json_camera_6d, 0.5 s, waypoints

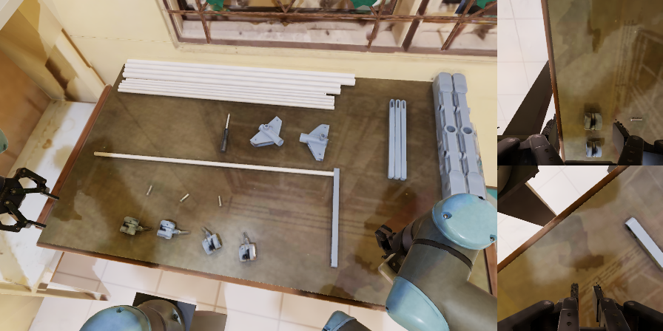R 325 210 672, 10 44 89, -64 -66 39, 18. L -482 110 715, 50 46 73, 21 -89 41, 65. Camera 811, -9 -44 -89
{"right": {"position": [0.325, 0.210, 0.672], "rotation": [-0.759, 0.614, -0.217, -0.644, -0.657, 0.393], "gripper": 0.018}, "left": {"position": [-0.482, 0.110, 0.715], "rotation": [-0.841, 0.051, 0.539, 0.210, -0.887, 0.412], "gripper": 0.065}}

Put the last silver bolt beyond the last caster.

{"right": {"position": [0.517, 0.283, 0.626], "rotation": [-0.949, 0.311, -0.044, -0.297, -0.844, 0.447], "gripper": 0.019}, "left": {"position": [-0.482, 0.110, 0.715], "rotation": [-0.840, 0.052, 0.539, 0.210, -0.887, 0.412], "gripper": 0.066}}
